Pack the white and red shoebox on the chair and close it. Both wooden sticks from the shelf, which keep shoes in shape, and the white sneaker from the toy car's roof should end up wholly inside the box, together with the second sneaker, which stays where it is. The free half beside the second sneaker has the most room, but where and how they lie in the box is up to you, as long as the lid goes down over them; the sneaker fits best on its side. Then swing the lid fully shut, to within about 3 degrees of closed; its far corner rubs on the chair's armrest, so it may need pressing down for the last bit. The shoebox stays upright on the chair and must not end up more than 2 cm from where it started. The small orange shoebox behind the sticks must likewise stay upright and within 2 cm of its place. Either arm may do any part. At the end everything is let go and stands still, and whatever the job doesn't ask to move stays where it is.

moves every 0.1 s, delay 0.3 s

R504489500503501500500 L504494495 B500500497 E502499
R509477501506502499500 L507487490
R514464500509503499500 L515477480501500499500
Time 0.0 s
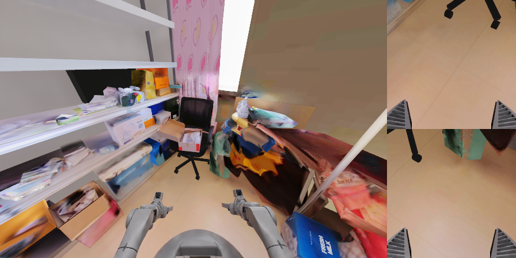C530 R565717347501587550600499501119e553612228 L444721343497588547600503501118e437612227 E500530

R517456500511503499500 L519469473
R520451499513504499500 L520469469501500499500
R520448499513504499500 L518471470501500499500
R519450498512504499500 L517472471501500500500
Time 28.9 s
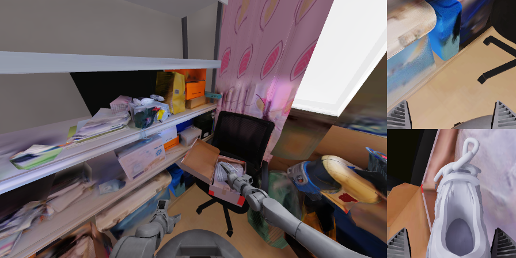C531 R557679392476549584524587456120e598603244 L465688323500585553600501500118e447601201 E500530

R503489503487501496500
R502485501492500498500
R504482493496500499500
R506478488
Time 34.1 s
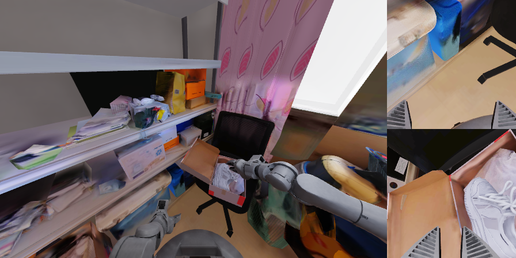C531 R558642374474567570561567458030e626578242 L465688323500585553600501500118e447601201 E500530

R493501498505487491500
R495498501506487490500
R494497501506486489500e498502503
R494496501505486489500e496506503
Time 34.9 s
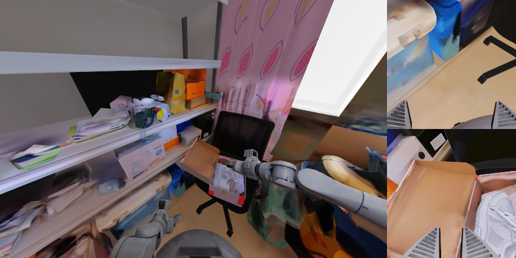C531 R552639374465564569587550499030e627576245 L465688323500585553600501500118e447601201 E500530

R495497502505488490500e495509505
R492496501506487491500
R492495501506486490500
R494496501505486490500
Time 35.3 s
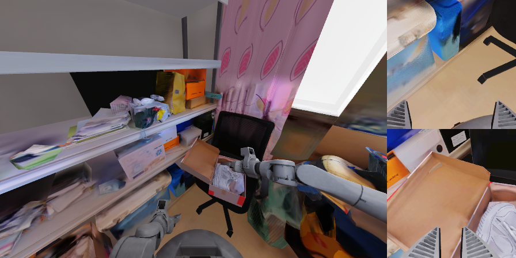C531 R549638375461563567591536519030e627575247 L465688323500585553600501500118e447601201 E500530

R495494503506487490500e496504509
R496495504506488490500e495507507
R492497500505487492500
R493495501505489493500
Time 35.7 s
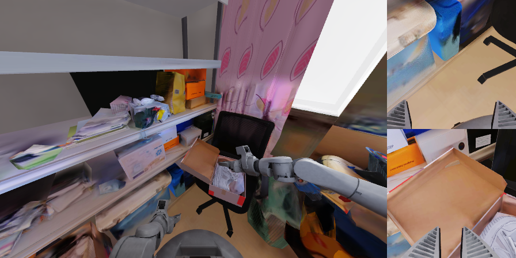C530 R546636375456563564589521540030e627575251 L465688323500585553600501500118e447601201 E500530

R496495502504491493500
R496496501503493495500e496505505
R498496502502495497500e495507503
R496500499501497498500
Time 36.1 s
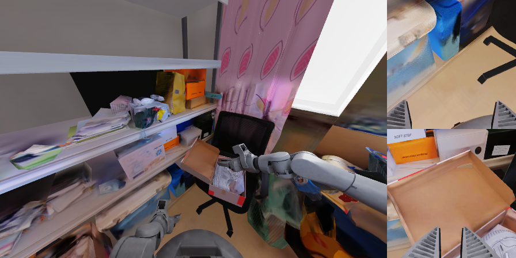C530 R543636376453564561583507556030e626575254 L465688323500585553600501500118e447601201 E500530

R498501499
hold
hold
hold
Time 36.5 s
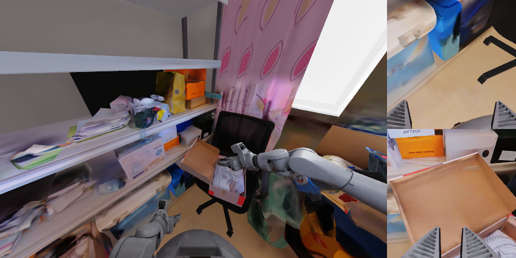C530 R543635376453565560579502561030e625577255 L465688323500585553600501500118e447601201 E500530

hold
B506502506
B510503512
B513504517
B516505519
B517505519
B518506519
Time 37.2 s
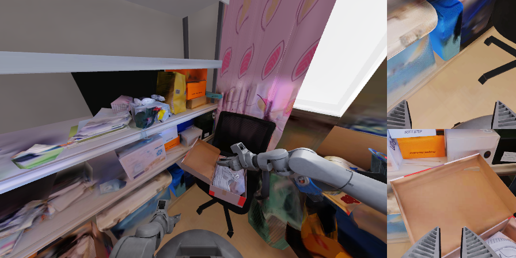C530 R542634377452565559579501562030e625577256 L464688324499585553600501500118e447601202 E500530

B518506519
B518506520
B518506520
B518506520
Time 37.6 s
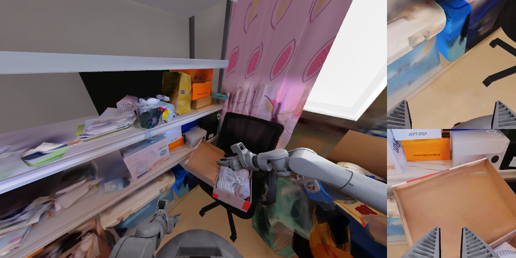C530 R541634375452565559579501562030e625576255 L464687322499585553600501500118e447601200 E500530

B518505520
B518505520
B518505519
B518506520
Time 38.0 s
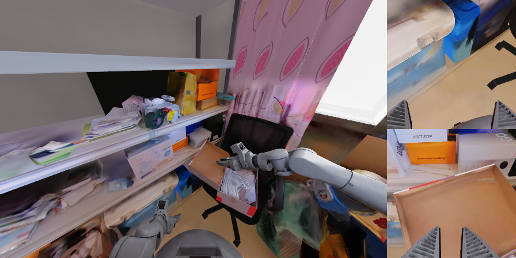C530 R539633375453565560579501561030e622576254 L462686323500585553600501499118e444600201 E500530

B518506519
B518506520
B518506520
B518505520
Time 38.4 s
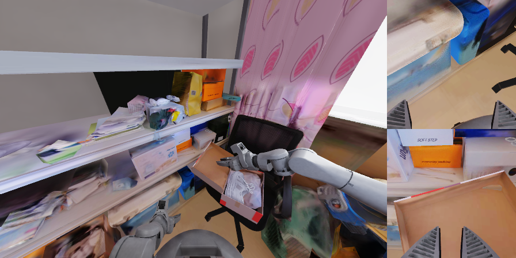C531 R541636375453565560579501561030e623578254 L463689322500585553600501500118e445602200 E500530

B518505520
B518505519
B518505519
B518506519
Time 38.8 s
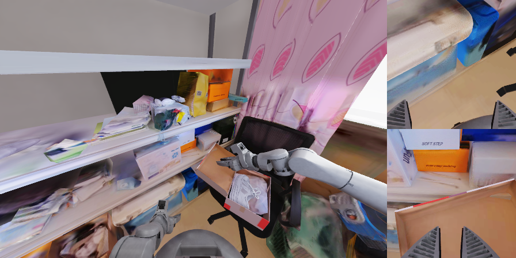C530 R539637377453565560579501561030e622579256 L462690324500585553600501500118e444604202 E500530

B518506520
B518506520
B518505520
B518505520
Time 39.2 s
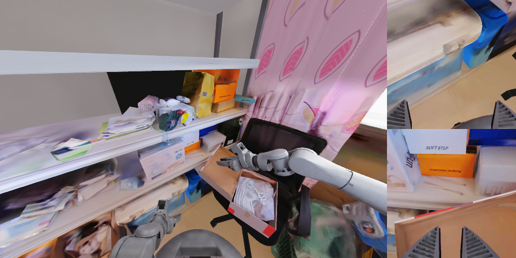C531 R541638368454565561580501560030e621580246 L463691317501585553600501498118e442605195 E500530

B518505520
B518505520
B518505520
B518505519
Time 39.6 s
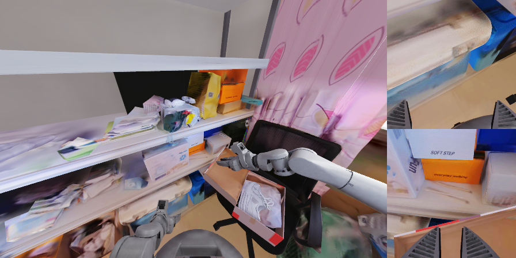C531 R542635377453565560579501561030e624578256 L464688324500585553600501500118e446602202 E500530

B518505519
B518505519
B518505520
B514504514
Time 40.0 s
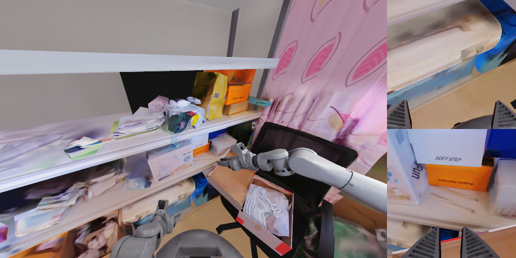C530 R541633379452565559578501563030e626575260 L465686325499585553600501502118e449599203 E500530

B510503509
B506502504
hold
hold
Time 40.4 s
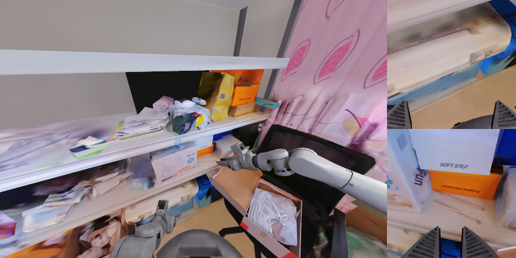C530 R541638378453565560579501561030e623581257 L463692325500585553600501500118e445605203 E500530

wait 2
R497502503500495500492
R494504506500491499492
R492502515501487499500
R488502519501483499500
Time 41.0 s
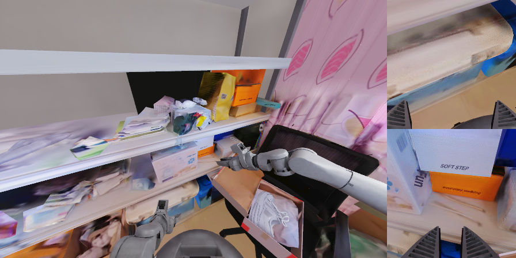C530 R541634375452565558578502563028e624575256 L464686323500585553600501500118e446599201 E500530

R488498523502483500500
R488495524502484501500
R488498522502483500500
R487499523502482500500
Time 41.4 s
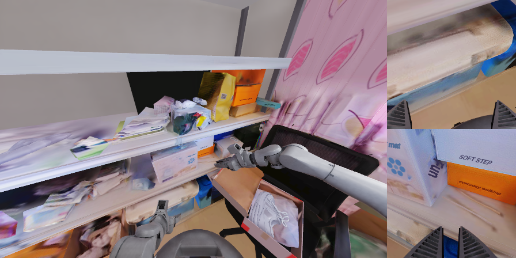C530 R537639377442567546563501578022e621576264 L464686323500585553600501500118e446599201 E500530

R486499524502484500500
R485500525502486500500
R482506527502489500500
R481511531502491500500
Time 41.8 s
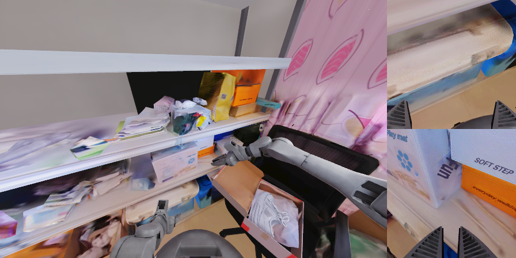C530 R532643383433568529541501591022e613578278 L464686323500585553600501500118e446599201 E500530

R480514529501492500500
R481514528501493500500
R486510520501495501500
R490506513
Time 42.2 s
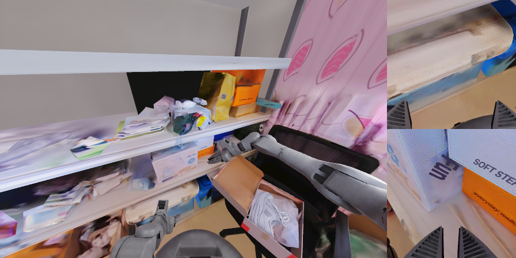C530 R526649392430569519526500596022e598579292 L464686323500585553600501500118e446599201 E500530

R495505508
R497504506
R499502504
R500501503
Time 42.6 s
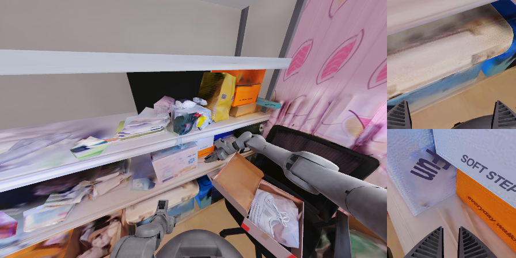C530 R522654399428568515521500598022e583577303 L464686323500585553600501500118e446599201 E500530

R501500502
R501499502
R501499502e497496503
R501499502e497496503
